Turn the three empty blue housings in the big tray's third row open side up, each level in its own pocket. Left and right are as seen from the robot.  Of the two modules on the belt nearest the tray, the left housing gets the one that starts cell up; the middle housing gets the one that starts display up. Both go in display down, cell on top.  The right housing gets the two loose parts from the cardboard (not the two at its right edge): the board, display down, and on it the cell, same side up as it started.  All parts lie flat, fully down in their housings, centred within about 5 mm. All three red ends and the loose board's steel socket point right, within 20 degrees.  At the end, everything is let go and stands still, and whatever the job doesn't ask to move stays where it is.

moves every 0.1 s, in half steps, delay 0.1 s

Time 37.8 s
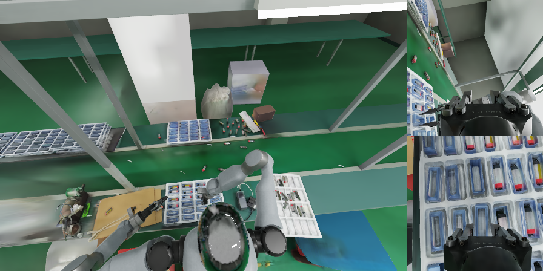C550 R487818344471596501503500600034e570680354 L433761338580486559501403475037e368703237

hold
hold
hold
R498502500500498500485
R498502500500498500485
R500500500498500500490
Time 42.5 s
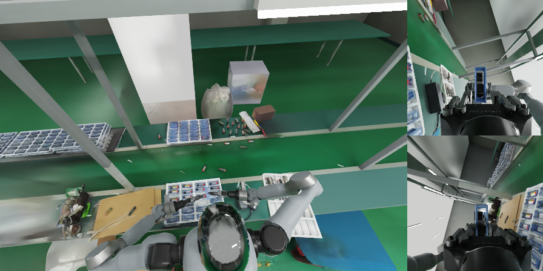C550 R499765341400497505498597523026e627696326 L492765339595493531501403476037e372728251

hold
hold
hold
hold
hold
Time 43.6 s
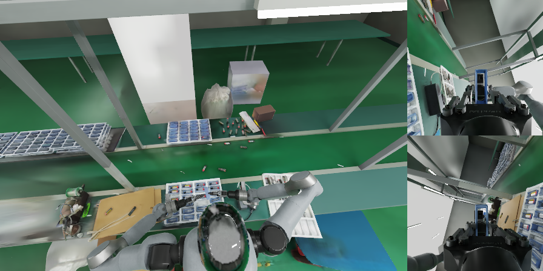C550 R499765341400497505498597523026e627696326 L493764341595493532501403476037e373730252

L512498503
L514496503e500504516
L514498503e500502518
L512498503
L506498501500502500483
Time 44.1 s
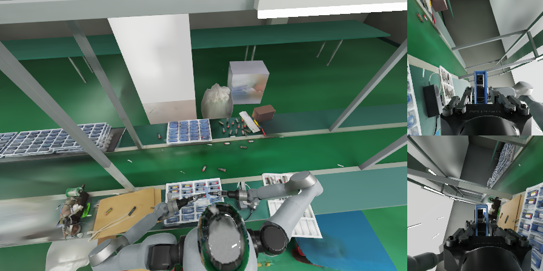C550 R499765341400497505498597523026e627696326 L496764342595493532501403476037e373731254

L504498498500502500483
L502500500500502500488
L502500500500500500494
L502500498500500500494
L502500498500500498494
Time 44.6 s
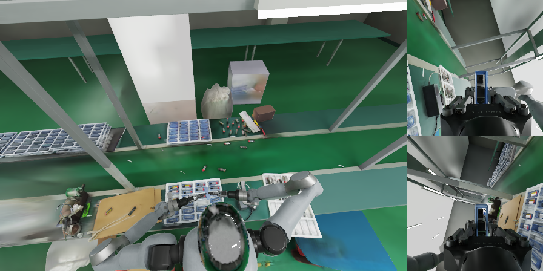C550 R499764341400496505498597523026e627696326 L496764342595494531501403476026e373731255

L502500498500500500505
hold
hold
hold
hold
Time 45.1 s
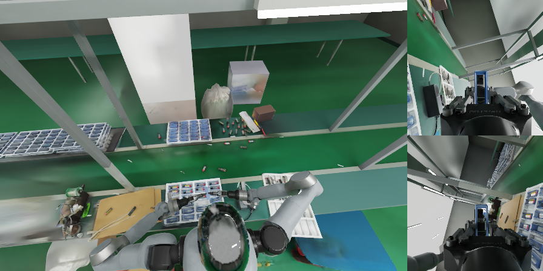C550 R499765341400497505498597523026e627696326 L496764342595494531501403476026e373732255

R500500500500500500514
R500500500500500500512
R500498500500500500508
hold
hold
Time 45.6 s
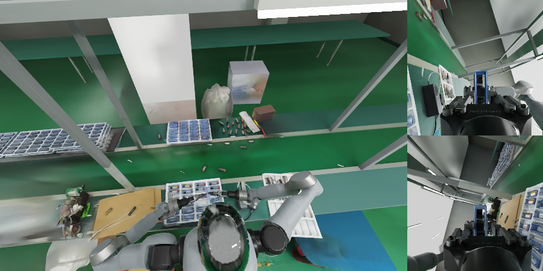C550 R499765341400497505498597523037e627696326 L497763342595493531501403476026e373732255

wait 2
R522500498
R545502496
R556502503500506502500 L496512502507510511500
R557500510500512502500e523488472 L494524501514518523500
R557498510500514502500e521486470 L489526509517518528500
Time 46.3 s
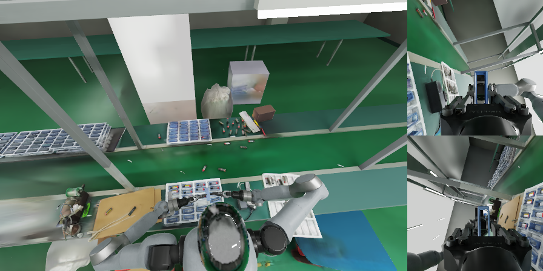C550 R507764341400496508497597523037e631695321 L497766341597498526505404473026e373731256

R556496507500512504500 L489528505515520528500
R556496507500514504500 L489530505515520528500e494482542
R557498510500514502500 L491528507515520528500e494480546
R557496510500514502500 L492528503515520528500
R557496510500514504500 L492526503518520526500
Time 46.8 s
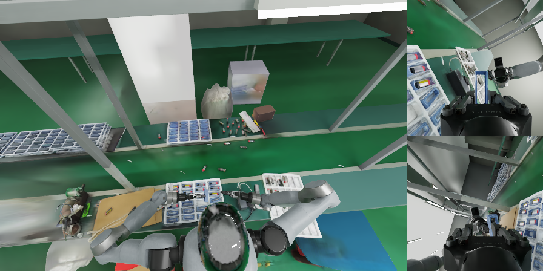C550 R521763343402493519498597523037e638693311 L494774342597522508523413456026e372728266

R558496508500514504500 L494526503516520526500
R558498508500514502500 L493526505515520528500e499480546
R557496510500514502500 L496526504515520528500e492458560
R557498510500514502500 L492528501515520528500
R548498507502510502500 L492530499515522528500
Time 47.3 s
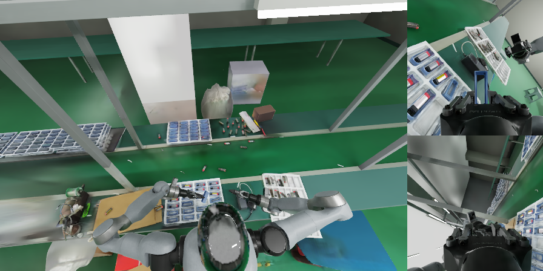C550 R535762345405490531498597523037e644692298 L492782342589545496534428439026e372724277

R536498506500508502500 L492528501515522528500
R518500504 L494528501515522528500
R506500501 L494530499515522528500
L494530497517522528500
L494528499517522528500
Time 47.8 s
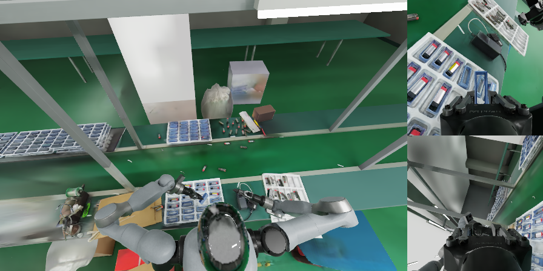C550 R541762346407489536498597523037e646692292 L489791343573568488536447423026e374711293

L496528498515522528500e524430567
L494528497515522528500e531428569
L492528497515522530500
L494528497515520530500
L494528497515522528500
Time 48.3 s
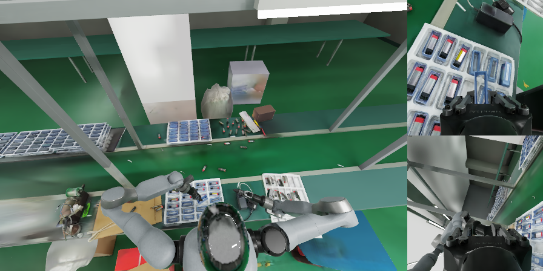C550 R541762346407489536498597523037e646692292 L487799343550586488532469410026e381695310

L492530495515522528500
L492530499515522528500e572430567
L494526495514520525500e576434562
L494516499508512517500
L496514496507510515500
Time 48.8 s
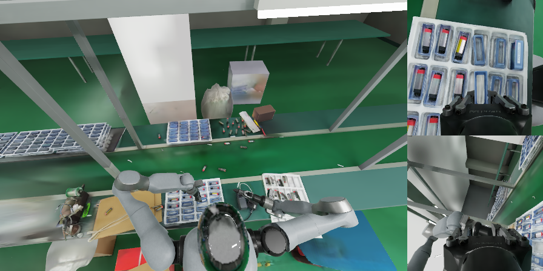C550 R541762346407489536498597523037e646692292 L486806344527596493520487403026e397679325

L496516500507510515500e551468531
L500512496507512513500e555464530
L496512502507510513500
L498508498503506508500
L498508498503506506500e547468517
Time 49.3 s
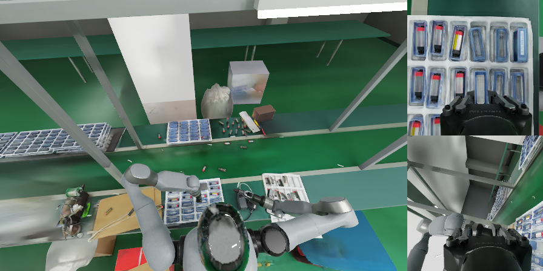C550 R541762346407489536498597523037e646692292 L485809344515599497512495401026e409673332

L498510500505506511500e562460520
L496508502507506511500
L496504500504504504500
L496502496e514488501
Le514488501
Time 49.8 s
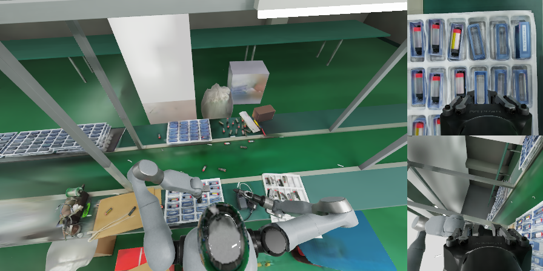C550 R541762346407489536498597523037e646692292 L485811344510600500509499400026e417669335

hold
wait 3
L502504502
L504508502
L504510502e539478508
L502510502e549470509
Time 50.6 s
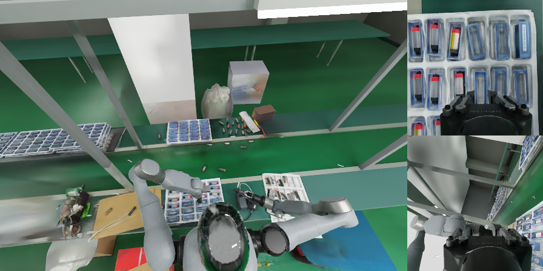C550 R541762346407489536498597523037e646692292 L485812343510600500508499400026e420668336

L497510508
L497510506
L500510502e530490505
L500512502500498500500e534488505
L497508506
